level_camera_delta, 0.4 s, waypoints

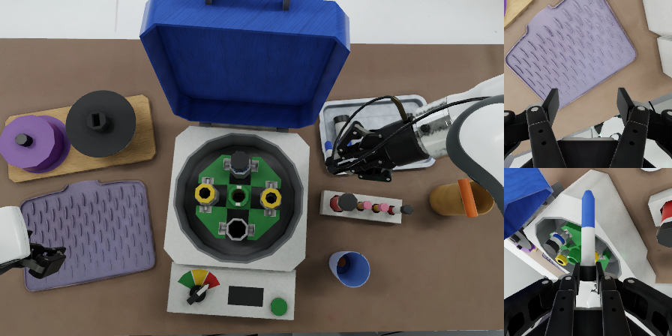R 175 620 105, -66 73 -17, 64 44 -63, 22. L -350 579 -44, 0 100 -1, 90 0 -44, 65. Camera 851, 2 99 16, 100 -2 0

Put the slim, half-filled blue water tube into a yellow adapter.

R443469475457513513478 L500500500
